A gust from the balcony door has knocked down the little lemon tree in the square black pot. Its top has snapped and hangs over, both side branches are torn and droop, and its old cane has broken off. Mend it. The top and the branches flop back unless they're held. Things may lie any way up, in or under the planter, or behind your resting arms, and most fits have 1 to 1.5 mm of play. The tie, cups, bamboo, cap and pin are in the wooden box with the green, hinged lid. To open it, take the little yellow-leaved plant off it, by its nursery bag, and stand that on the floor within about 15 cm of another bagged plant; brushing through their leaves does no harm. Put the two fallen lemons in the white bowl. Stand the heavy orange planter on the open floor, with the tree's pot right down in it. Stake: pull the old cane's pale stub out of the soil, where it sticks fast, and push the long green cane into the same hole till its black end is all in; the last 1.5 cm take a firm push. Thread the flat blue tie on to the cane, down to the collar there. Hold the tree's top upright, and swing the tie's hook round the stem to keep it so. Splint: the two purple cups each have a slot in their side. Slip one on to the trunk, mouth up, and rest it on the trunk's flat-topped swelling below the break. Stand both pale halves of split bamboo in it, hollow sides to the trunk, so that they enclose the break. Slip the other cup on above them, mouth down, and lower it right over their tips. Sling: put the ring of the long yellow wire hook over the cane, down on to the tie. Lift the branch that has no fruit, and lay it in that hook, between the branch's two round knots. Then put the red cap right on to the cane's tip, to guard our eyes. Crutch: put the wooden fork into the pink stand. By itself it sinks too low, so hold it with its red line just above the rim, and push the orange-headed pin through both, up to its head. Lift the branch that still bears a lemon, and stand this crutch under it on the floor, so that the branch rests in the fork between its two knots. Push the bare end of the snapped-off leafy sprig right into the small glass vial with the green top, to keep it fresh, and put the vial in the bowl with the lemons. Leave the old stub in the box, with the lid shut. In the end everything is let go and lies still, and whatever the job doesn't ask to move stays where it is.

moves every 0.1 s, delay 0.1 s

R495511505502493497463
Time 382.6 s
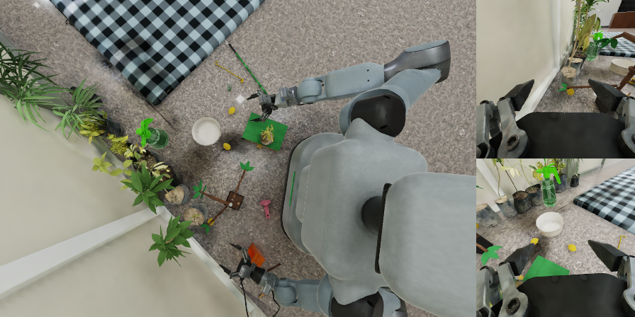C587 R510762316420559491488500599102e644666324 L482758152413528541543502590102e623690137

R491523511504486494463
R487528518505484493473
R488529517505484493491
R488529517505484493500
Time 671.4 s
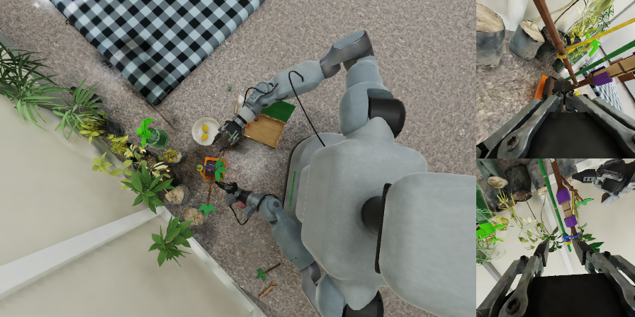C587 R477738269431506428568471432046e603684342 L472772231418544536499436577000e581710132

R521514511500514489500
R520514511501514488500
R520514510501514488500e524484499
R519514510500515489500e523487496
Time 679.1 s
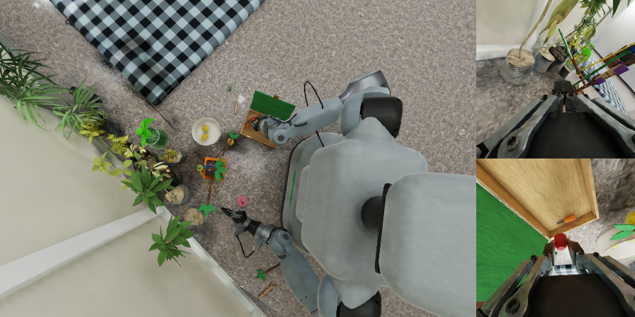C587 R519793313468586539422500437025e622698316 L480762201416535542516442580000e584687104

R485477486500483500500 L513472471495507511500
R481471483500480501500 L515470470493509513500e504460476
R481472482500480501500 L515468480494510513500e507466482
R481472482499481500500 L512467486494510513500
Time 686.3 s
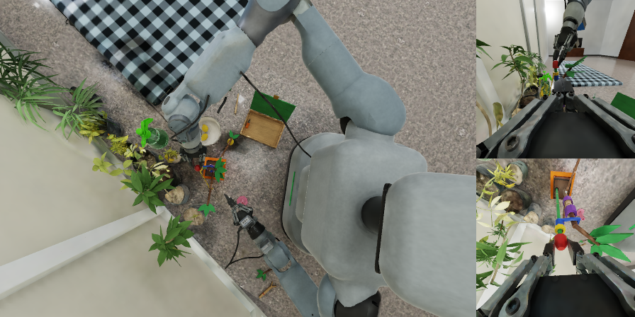C587 R463717246499586450600502500025e527624343 L487715223434500575575500566000e589681101

R501502501
R501502501
R501502501
R501502501
R501502501
R501502501
R501502501
R501502501
R501502501
R501502501
R501501500
R501500498
R501500499500500500516
R501500499500499500516
R500499499500500500512
R499497498
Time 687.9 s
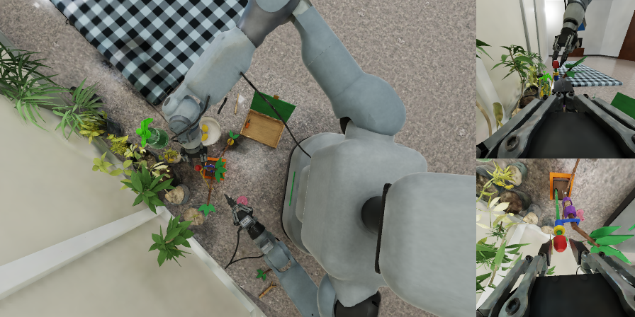C587 R463718247499587450600501500038e526624343 L487715223434500575575500566000e589681101

R499497498
R499497498
R499497498
R499497498
R499497498
R499497498
R499497499
R499497499
R499497499
R499497499
R499498499
R499498499
hold
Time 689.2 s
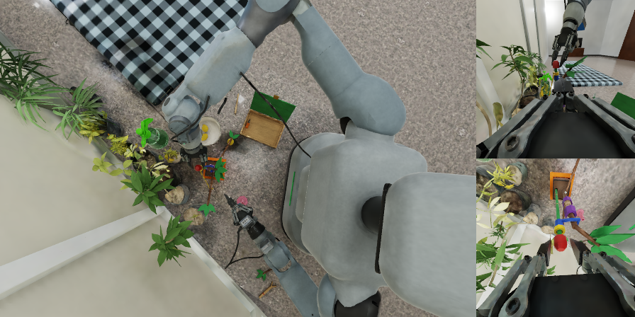C587 R463717246499587450600501500039e527624343 L487715223434500575575500566000e589680101

hold
R500490505 L505508488500496497540
R500481510 L510516477500492495540
R499477513 L514521472500491494532
R499484508 L510515480499494495513
R500492505 L509516479499494495500
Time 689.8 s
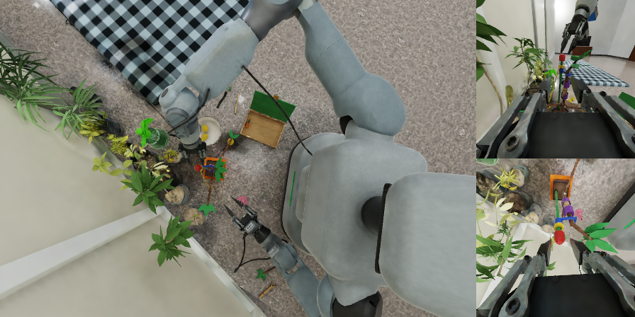C587 R463711250499587450600501500039e529621345 L490720215427504568568495573039e594676100

R502496504 L510516474500492495500
R501496505 L514522470499491494500
R501498503 L510516479499494495500
R502500504 L509515480499494495500
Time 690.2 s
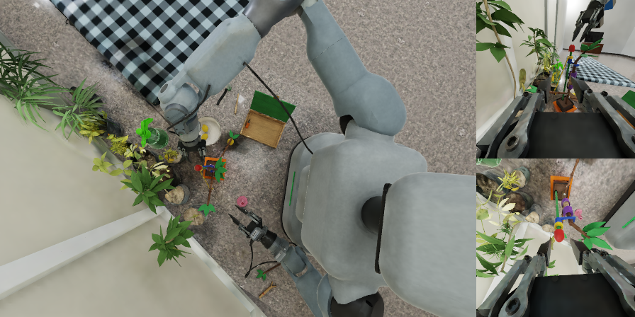C587 R463709251499587450600501500039e531620346 L495727206421510560560490580041e600670099

R503501505502500500500 L510516474500491495500
R503502506 L514521470500490494500
R503502504 L510516479499494496500
R509509510504503500494 L509515479499494496500
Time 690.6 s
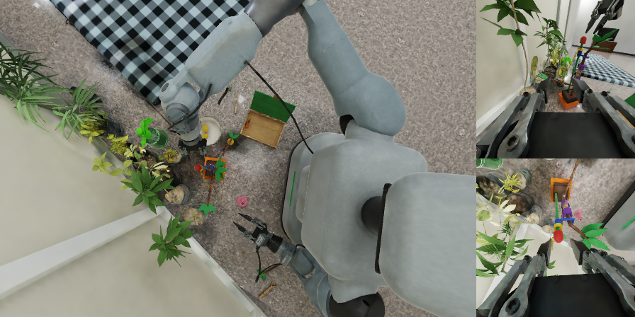C587 R464708252499587451600502500039e532620346 L499733196415515551550486586041e605666100

R514515515507504500494 L510516473500491495500
R519519516508504499488 L514521470499490493500
R513513511506502500489 L510515480499494495500
R515515513506503500492 L509514480500494496500e517494509
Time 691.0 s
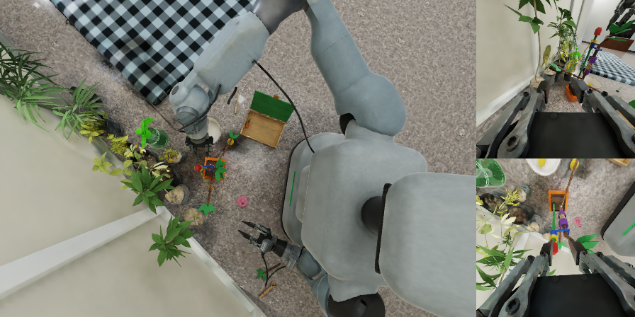C587 R469714257496591459600502495030e535619348 L503740186412522541539484591041e609663101

R519519519509505500500e508491503 L510517473500491495500e521493511
R525524521510505499500e508489502 L514521469499490494500
R518516514507502499500 L509514479499494496500
R517517514506503499500 L509514479499494495500
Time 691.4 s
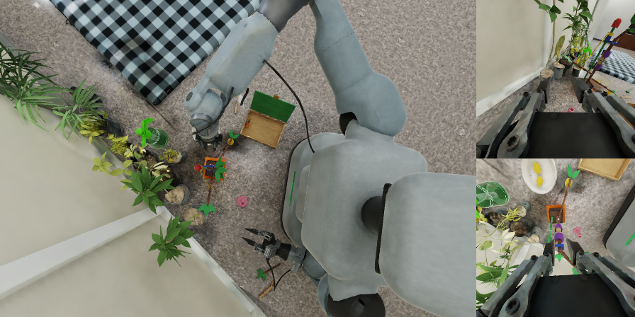C587 R475721264494595470599503489025e537617349 L507746177409528532527481594041e615661104

R517521519508505501500 L511516473499492495500e518494511
R524526520510504500500e501493499 L514520470499491494500e522494515
R519518512506502499500e496487495 L510515478499493496500
R516518513506502499500 L509513479499494496500
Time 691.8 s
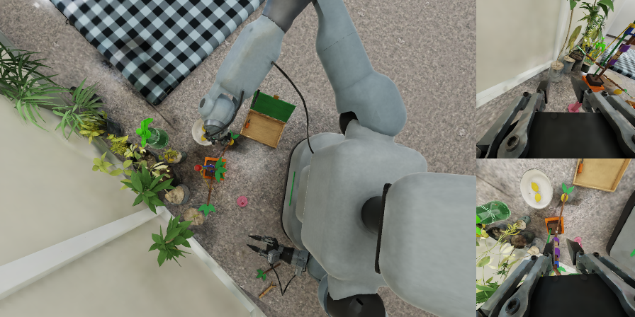C587 R482729271492598480599505484025e538616350 L511753167409534522515480597041e620659108

R515524517508504500500 L511516473500492495500
R522529517509504499500 L513520469500490494500e517496515
R518521512506502498500e487483487 L510514479499493496500e519498518
R515520513506502499500 L510513478499493496500
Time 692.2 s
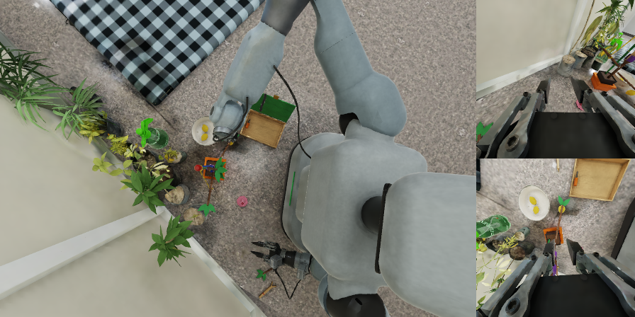C587 R488737276491599490598507479025e535613347 L515759158409540511503479598041e624658111

R513526516507503500500 L511517473499492494500
R521532516507504499500 L514520470499491493500e513498514
R516522512505503499500e483494485 L509513479499494496500e515499517
R515523511505502498500e482499486 L509513478499494496500
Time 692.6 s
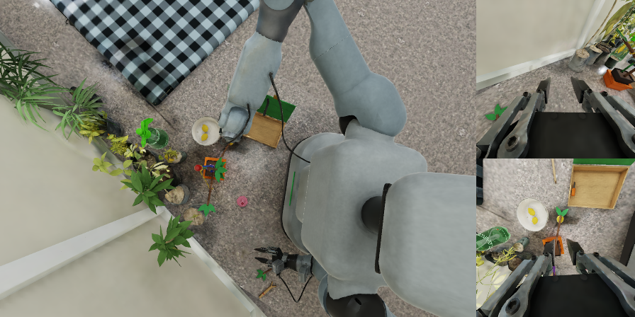C587 R493747281490600499596509475025e530612343 L520766148412547501491480598041e629657116

R511527514506502500500 L511517472500492495500
R517534515507503499500 L514519469499491494500e510501513
R514524510505502498500e482507486 L510513479499494496500e512501516
R512524509504502499500e480504482 L510513478499493496500
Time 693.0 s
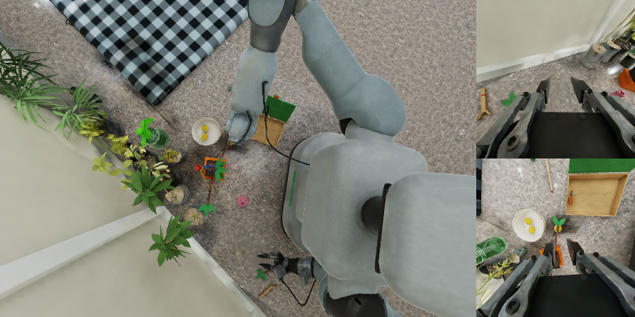C587 R497757285491599507595511472025e523616339 L524772138416553492479481596041e632657120

R509528514506502501500 L512517473499492495500
R517534516507503499500 L513519470499491494500
R514524510504502498500e483511484 L508513479499494496500
R511524508504502499500e480508479 L507512479500494496500e505504510
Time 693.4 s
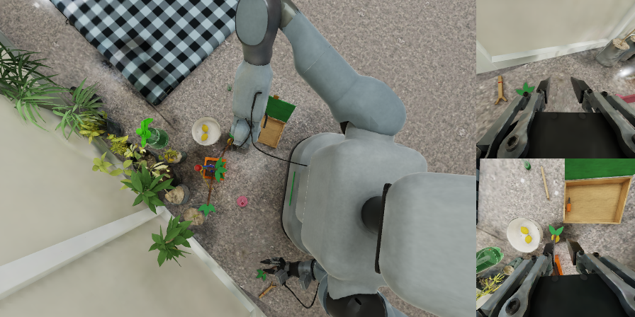C587 R502768290491599514594513469025e516622333 L529779129421559483468483593041e634659123

R509527514506502501500 L510516473500491495500e505506511
R516534515506503499500 L512518468499490495500
R513524510504502499500e483514479 L508512479499494496500
R510523510504502499500e480512473 L508512479499494496500
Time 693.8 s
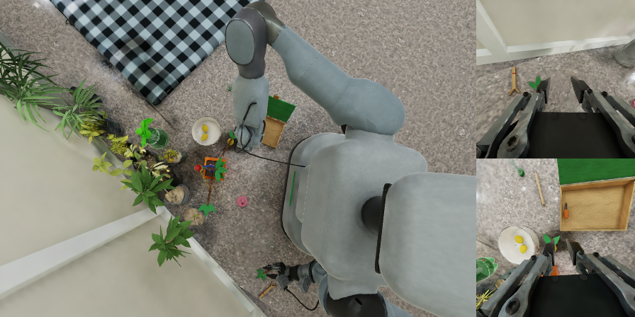C587 R506778293492598520593515467025e510629327 L533785119428564474456486589041e635661126

R510527515506502500500 L510516473500492495500
R514533517507503500500 L512519469499491494500
R513524510505502499500e487519477 L508512478499494496500
R511524509504502499500e486518473 L508512479499493496500
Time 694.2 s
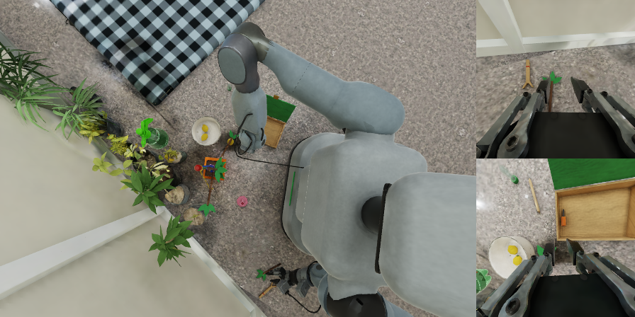C587 R510789298493596528592517464025e505637319 L538791109435569467446490584041e634663126

R508528513506501500500 L511516473499491495500
R514531516507502500500 L511517471500491495500
R511523510504502500500 L508512478500494496500e493506494
R506511505 L506510482499495497500e493505494
